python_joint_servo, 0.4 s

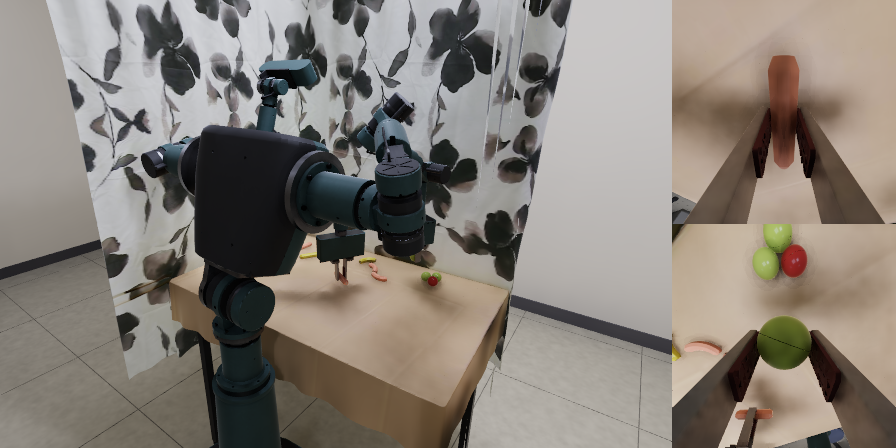R joints 30 126 48 55 56 65 23, 490 -154 116, 1 0 -100, -50 -87 0, 33. L joints -118 -128 146 -82 12 120 -121, 331 20 50, -1 -1 -100, 90 -45 0, 16. Camera -573 -728 656, 72 61 -34, 65 -76 0
right.servo_j([0.523, 2.203, 0.834, 0.960, 0.977, 1.137, 0.408])
right.gripper.move(0.033)
left.servo_j([-2.057, -2.235, 2.544, -1.439, 0.206, 2.087, -2.104])
left.gripper.move(0.016)

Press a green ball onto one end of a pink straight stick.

right.servo_j([0.513, 2.193, 0.827, 0.946, 0.972, 1.143, 0.406])
right.gripper.move(0.021)
left.servo_j([-2.058, -2.239, 2.545, -1.392, 0.201, 2.051, -2.194])
left.gripper.move(0.002)
